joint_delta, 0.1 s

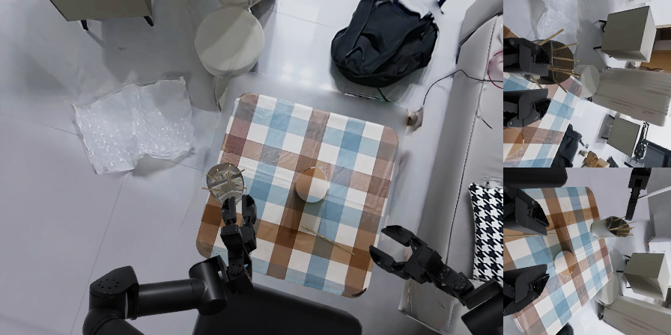R joints -43 -74 76 -114 -46 10 21, 385 -155 283, 28 71 -64, 93 -37 0, 48. L joints -15 55 -75 -114 61 -33 73, 386 252 244, 81 28 -52, 42 -89 17, 21. Camera 289 194 1520, 15 4 -99, 28 -96 1

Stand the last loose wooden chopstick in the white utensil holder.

R500500500500500500500501 L497469542450572538551501
